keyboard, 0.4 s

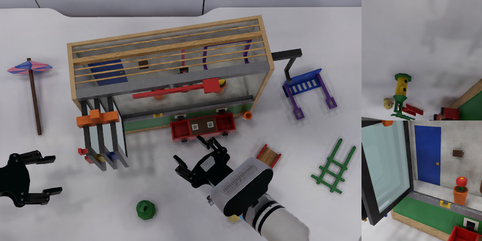R 17 770 176, -58 51 64, 75 2 66, 53. L -238 726 122, 84 50 22, -31 10 95, 54. Camera 868, 0 96 30, 100 0 0

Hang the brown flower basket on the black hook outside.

R> d10 r14 w35 e10 l1
